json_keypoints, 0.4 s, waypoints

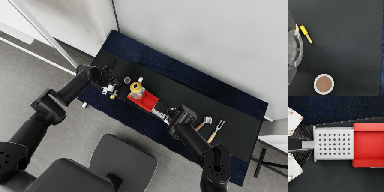R 484 -158 22, 14 9 -99, 98 -13 13, 21. L 513 285 67, 20 10 -97, 16 -99 -7, 68. Camera 273 -83 1174, 22 12 -97, 45 -89 -1
{"right": {"points": [466.8, -169.0, 140.7, 464.0, -155.9, 19.7, 504.1, -161.0, 25.1]}, "left": {"points": [489.0, 273.2, 183.7, 520.1, 241.9, 63.7, 506.3, 328.6, 69.8]}}

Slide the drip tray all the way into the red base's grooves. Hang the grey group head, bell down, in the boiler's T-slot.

{"right": {"points": [471.4, -168.2, 144.8, 478.7, -157.2, 25.1, 498.4, -159.7, 27.7]}, "left": {"points": [488.7, 272.9, 184.2, 516.6, 261.7, 65.7, 509.1, 308.2, 68.9]}}
